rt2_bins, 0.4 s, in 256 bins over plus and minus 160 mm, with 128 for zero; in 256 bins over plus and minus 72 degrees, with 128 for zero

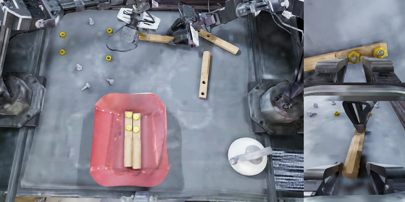R 280 -87 22, -9 84 -53, 99 10 -2, 40. L 288 26 31, 0 -3 -100, 32 95 -3, 18. Camera -246 -27 831, 30 1 -95, 3 -100 0

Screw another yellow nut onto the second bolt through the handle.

0 128 128 128 128 128 128 94 127 128 127 129 128 103 255
